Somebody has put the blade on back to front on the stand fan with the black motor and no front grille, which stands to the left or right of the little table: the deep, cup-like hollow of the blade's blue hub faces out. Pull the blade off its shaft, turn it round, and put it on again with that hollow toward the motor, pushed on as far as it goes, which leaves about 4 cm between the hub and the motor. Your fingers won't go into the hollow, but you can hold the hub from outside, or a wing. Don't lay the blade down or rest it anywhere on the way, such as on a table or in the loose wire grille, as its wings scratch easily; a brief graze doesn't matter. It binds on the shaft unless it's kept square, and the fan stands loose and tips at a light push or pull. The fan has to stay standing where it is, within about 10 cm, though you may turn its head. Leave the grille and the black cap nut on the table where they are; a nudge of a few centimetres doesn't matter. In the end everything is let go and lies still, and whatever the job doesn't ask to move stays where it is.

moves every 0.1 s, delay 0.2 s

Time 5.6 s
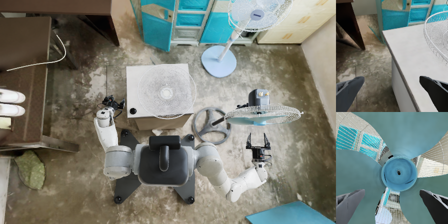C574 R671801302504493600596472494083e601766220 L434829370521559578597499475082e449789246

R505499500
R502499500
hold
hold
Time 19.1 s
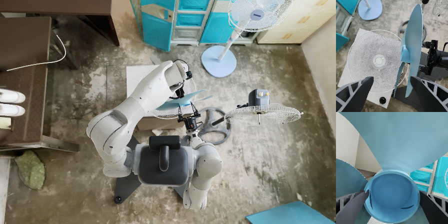C574 R548783347473488596595481525071e556772210 L530725347521596520541510409055e468651273

R493494517503498496490
R495496511502498498490
R495497509501498498490 Le518500488
R495497508501499498490 Le519501488
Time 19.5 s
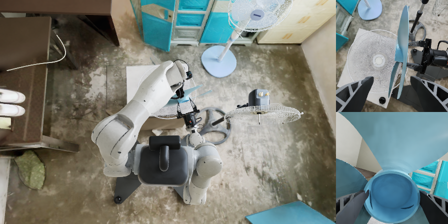C574 R546782352470488594593475527071e557775214 L530725347521596520541510409055e472650270

R495496508502499498490
R495497507
R496497507501499498490
R496497507
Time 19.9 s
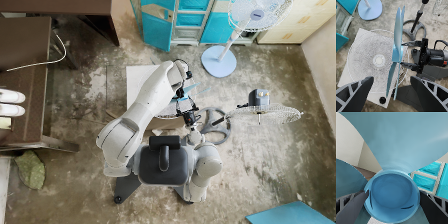C574 R544782355468487594592473527071e558777216 L530725348521596520541510409055e475650268

R496497507501499498490
R497498504 Le508501496
R498498501 Le507501496
hold
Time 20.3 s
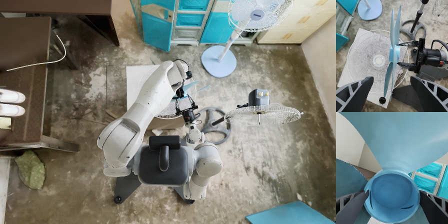C574 R543781357467487594591470528071e558778218 L530725348521596520541510409055e476651268

hold
hold
hold
hold
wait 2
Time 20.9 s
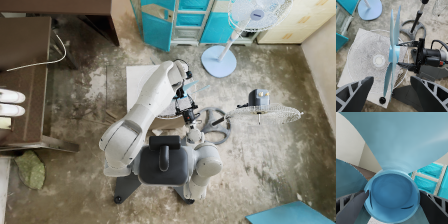C574 R543781357467487593591470528071e558778218 L530725348521596520541510409055e478651268

hold
L503515504
L505529507499500500500
L503532505
L504527505e498504519
L505525504e495504519
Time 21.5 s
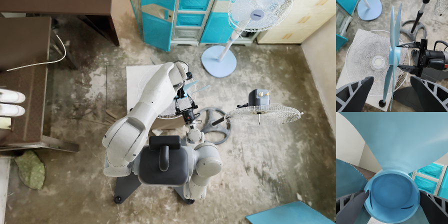C574 R543781357467487593591470528071e558778218 L531733350521596520541510409055e479652271

L505522501
L504517501
L503515501
L502512501e495503512
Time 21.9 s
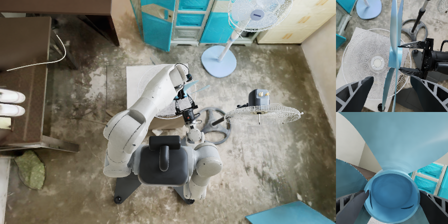C574 R543781357467487593591470528071e558778218 L533742352521596520541510409055e478654277

L501507500e492502511
L502506499
L501507500
L501508500
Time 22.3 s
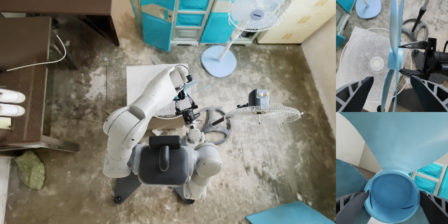C574 R543781357467487593591470528071e558778218 L534745352521596520541510409055e478654279

L501508500
L502508501e495503510
L501506500e493502510
L501502499499501499460
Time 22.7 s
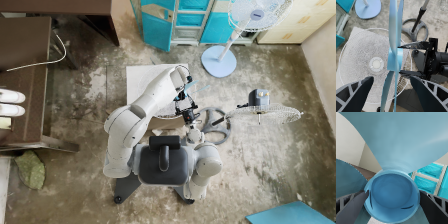C574 R543781357467487593591470528071e558778218 L534748353521596520541510409055e478655281

L500500499499501500460
L500500499499500500460
L500500500500500500478
L500500500500500500487
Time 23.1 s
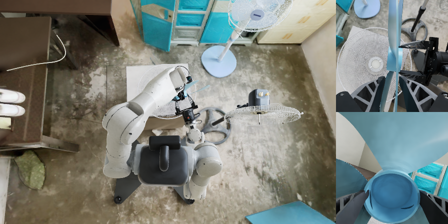C574 R543781357467487593591470528071e558778218 L535748353521596519541509409013e477655283

L500500500500500500487
L500500500500500500487
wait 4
R500500500500500500514
R500500500500500500512
R500500500500500500510
